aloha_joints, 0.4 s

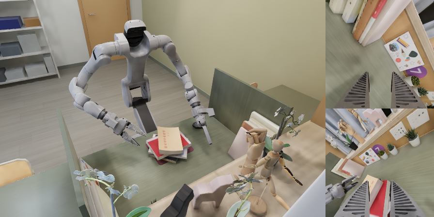R joints -103 -34 28 -128 86 -53 1, 313 -192 176, 68 59 -44, 19 -72 -67, 57. L joints 84 37 13 -118 -99 -1 41, 438 220 77, 81 -11 -57, 44 -53 73, 62. Base. Camera 1091 -468 948, -73 39 -56, 47 88 0
[1.468, 0.648, 0.223, -2.064, -1.725, -0.014, 0.713, 0.52, -1.806, -0.601, 0.486, -2.236, 1.496, -0.928, 0.025, 0.48, 0.000, 0.000, 0.000]

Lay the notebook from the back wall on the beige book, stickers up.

[1.394, 0.684, 0.274, -1.984, -1.659, 0.040, 0.653, 0.58, -1.664, -0.628, 0.328, -2.218, 1.421, -0.896, -0.064, 0.40, 0.000, 0.000, 0.000]
